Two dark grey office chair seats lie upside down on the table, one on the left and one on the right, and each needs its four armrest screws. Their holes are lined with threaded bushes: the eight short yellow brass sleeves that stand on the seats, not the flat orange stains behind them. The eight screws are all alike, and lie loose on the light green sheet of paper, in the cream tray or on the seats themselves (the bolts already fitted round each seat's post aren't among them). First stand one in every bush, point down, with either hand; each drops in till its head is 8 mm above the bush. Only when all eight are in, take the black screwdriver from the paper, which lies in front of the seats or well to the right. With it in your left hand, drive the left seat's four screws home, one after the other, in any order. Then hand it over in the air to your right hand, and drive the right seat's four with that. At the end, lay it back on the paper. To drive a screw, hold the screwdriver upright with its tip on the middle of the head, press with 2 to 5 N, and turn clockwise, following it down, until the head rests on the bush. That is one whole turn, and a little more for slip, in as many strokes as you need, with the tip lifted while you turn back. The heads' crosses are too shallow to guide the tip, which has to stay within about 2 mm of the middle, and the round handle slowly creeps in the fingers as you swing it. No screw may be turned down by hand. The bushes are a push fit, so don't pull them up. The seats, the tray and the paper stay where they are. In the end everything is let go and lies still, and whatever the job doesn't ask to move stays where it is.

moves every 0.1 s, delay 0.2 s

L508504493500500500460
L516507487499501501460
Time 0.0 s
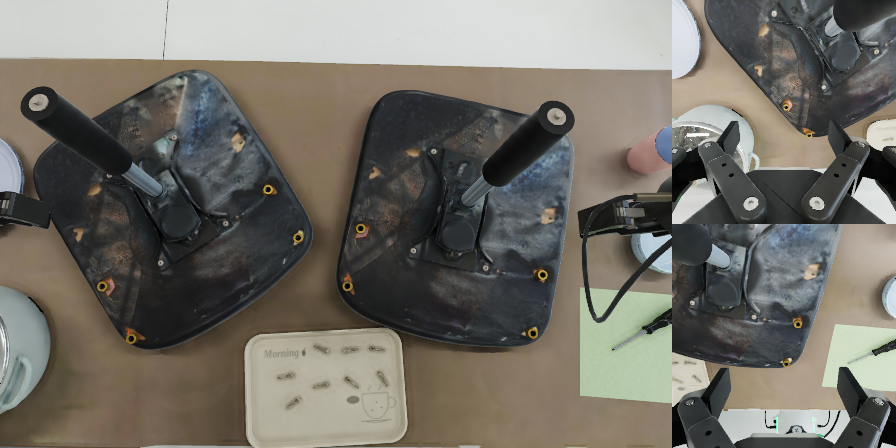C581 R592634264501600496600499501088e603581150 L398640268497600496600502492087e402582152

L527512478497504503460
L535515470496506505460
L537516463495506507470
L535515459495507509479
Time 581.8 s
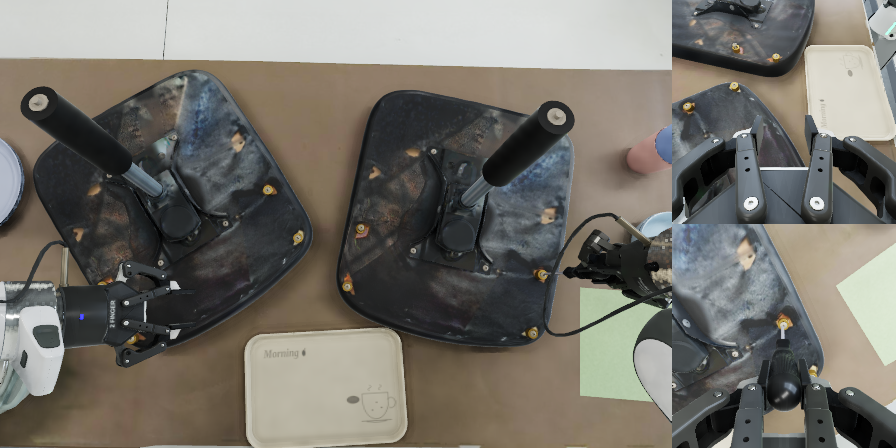C581 R601664252499600500575501434026e609579134 L451662239573568504505500400045e387582122

R500501500
hold
R500501500
R500501500
R500502500
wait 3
R501502500
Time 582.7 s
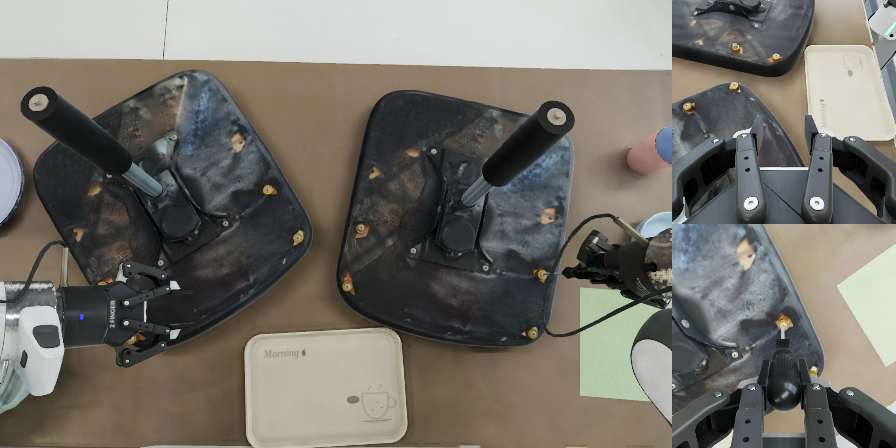C581 R601665252499600501575501434026e609579134 L451662239573568504505500400045e387582122

R501502500
R501502500
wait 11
R500502500499502500490e499500502
R500501500499506500490e499500501
R500501499499513500490e499500501
R499501499499521500490e500500501
R499501499499527500490e500500501
R499501499499532500490e500500500
R499501499499535500490e500500500
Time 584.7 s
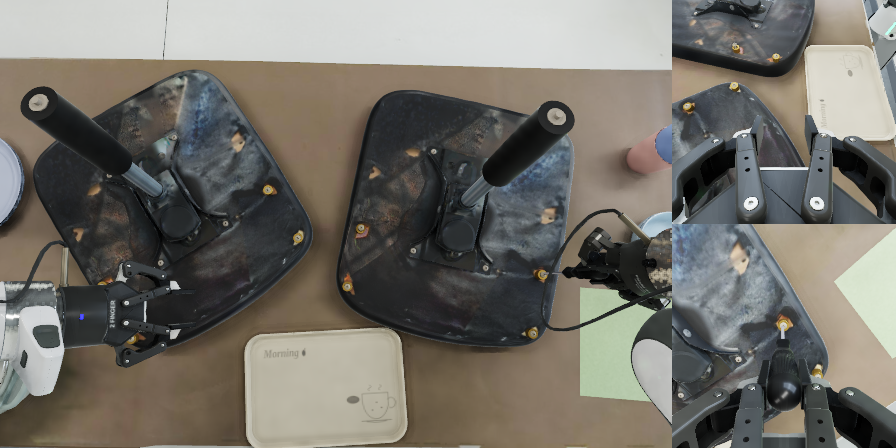C581 R601665252499600501566501425026e609579134 L451662239573568504505500400045e387582122

R499501499499536500490e500500500
R499501498499536500490e500500500
R498500498499534500490e500500499
R498500498499530500490e500500499
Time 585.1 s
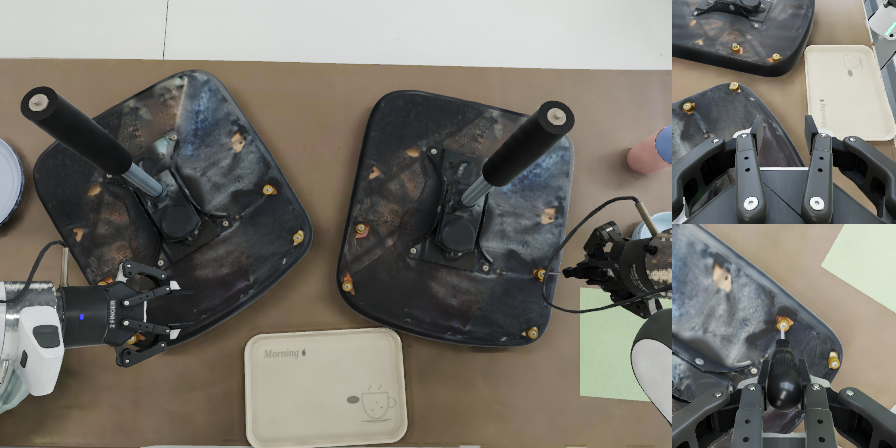C581 R601665252499600501536501407026e609579134 L451662239573568504505500400045e387582122

R498500498499525500490e500500499
R498500498499518500490e500500499
R498500498500511500490e500500499
R498500498500506500490
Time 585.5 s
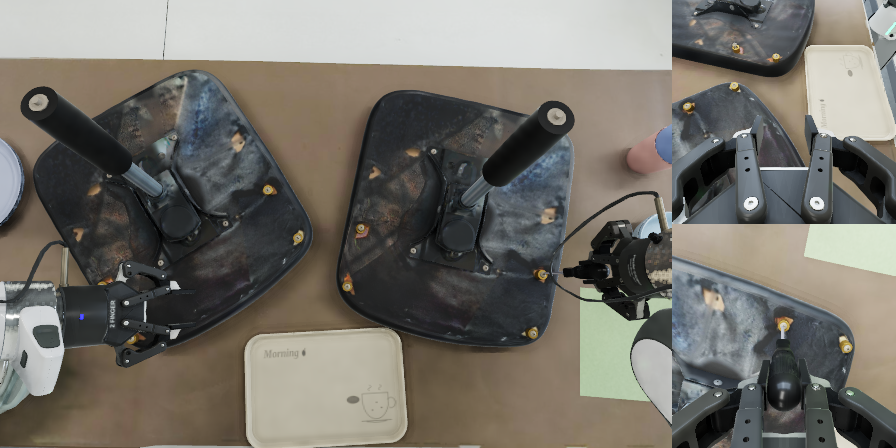C581 R601665252500600501508501400026e609579134 L451662239573568504505500400045e387582122

R498500498500503500490
R498500498
R498500498
R498500498
